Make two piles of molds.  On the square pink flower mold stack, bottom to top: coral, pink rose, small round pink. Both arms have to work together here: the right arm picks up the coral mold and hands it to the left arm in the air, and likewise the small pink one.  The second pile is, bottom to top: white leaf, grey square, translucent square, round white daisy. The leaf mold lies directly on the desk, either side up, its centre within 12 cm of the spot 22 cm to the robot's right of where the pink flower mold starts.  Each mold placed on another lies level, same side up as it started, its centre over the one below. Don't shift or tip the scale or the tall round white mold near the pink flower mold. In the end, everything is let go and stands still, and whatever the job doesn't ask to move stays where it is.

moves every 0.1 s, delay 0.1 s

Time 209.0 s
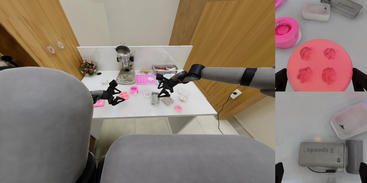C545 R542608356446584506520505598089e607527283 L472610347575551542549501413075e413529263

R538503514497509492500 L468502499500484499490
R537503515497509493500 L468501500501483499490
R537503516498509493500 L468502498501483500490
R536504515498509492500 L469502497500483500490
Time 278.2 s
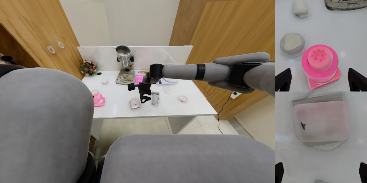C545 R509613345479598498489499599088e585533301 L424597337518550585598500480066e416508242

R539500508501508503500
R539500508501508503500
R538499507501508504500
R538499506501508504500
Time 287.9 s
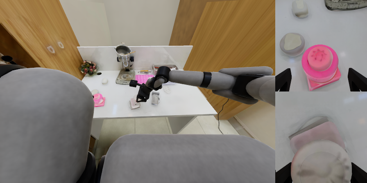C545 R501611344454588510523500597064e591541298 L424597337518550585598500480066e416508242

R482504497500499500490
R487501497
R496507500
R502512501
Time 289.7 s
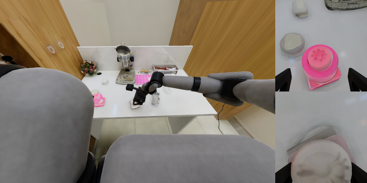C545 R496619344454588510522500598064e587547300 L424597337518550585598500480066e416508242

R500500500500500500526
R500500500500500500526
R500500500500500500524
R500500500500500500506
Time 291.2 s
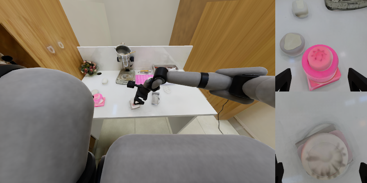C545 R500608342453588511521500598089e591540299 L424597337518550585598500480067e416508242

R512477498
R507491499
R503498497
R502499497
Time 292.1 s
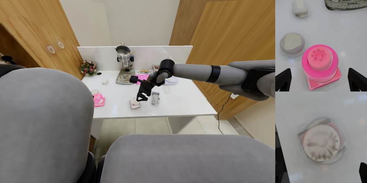C545 R503602342454588510522500598089e594536297 L424597337518550585598500480067e416508242

hold
hold
hold
hold
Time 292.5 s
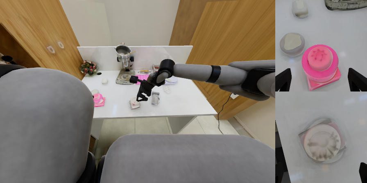C545 R503602342454588510521500598089e594535297 L424597337518550585598500480067e416508242

hold
hold
hold
hold
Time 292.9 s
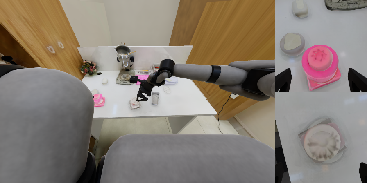C545 R503602342454588510521500598089e594535297 L424597337518550585598500480067e416508242

hold
hold
hold
hold
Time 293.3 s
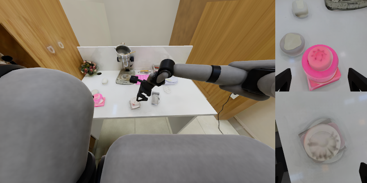C545 R503602342454588510521500598089e594535297 L424597337518550585598500480067e416508242

done
